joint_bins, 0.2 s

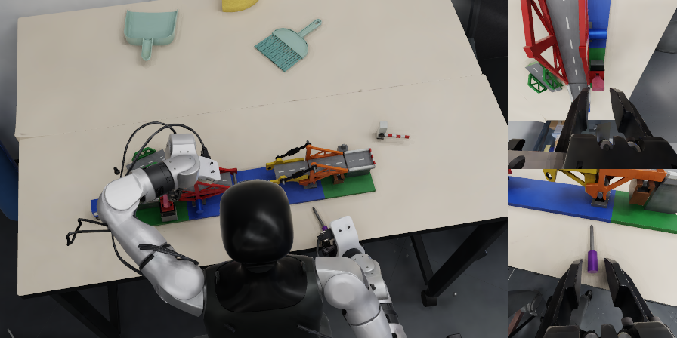R joints 31 -26 -7 -43 22 29 14, 190 -175 12, 79 27 -55, 31 -95 -1, 29. L joints -112 59 -95 -13 -14 66 -85, 274 158 115, -4 21 -98, -100 -5 3, 27. Camera -355 48 1332, 48 -5 -87, -10 -100 0

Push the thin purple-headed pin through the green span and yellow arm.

129 128 128 128 128 127 128 0 137 135 142 171 114 86 133 65
